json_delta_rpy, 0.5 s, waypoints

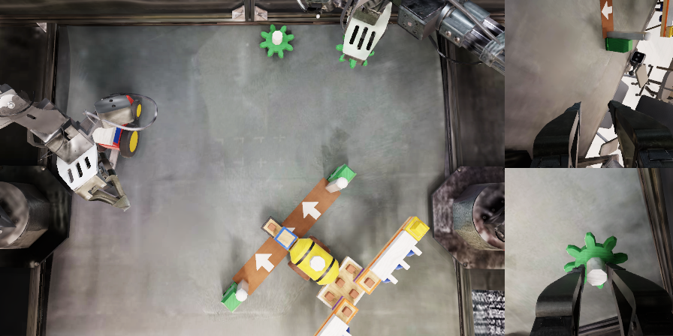R 329 -205 98, -3 -1 -100, 93 -38 -2, 19. L 29 209 188, -51 -47 -72, -55 -46 69, 29. Camera -6 -8 861, 12 1 -99, 0 -100 -1

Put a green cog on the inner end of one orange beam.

{"right": {"position": {"x": -68.9, "y": 47.0, "z": 41.9}, "rotation": {"roll": 0.8, "pitch": -0.9, "yaw": 4.0}, "grip": 0.00}, "left": {"position": {"x": -2.7, "y": 1.3, "z": -5.5}, "rotation": {"roll": 1.2, "pitch": 1.0, "yaw": 0.0}, "grip": 0.46}}
